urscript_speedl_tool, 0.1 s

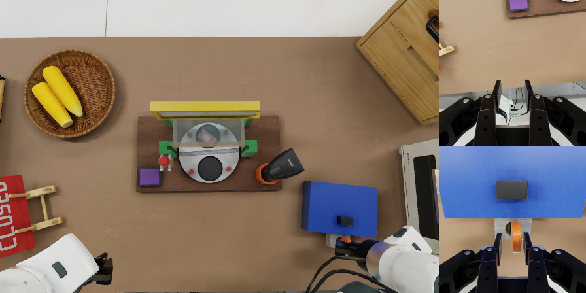R 333 784 -164, -3 100 -1, 99 3 -10, 30. L -250 567 -145, 0 100 0, 100 0 -9, 35. Camera 870, -1 99 13, 100 1 0

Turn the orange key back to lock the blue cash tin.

speedl(in_tool([-0.003, 0.001, -0.001, 0.00, 0.00, 0.00]), a=5) # right
rq_move(168) # right
speedl(in_tool([0.000, 0.000, 0.000, 0.00, 0.00, 0.00]), a=5) # left
rq_move(153) # left
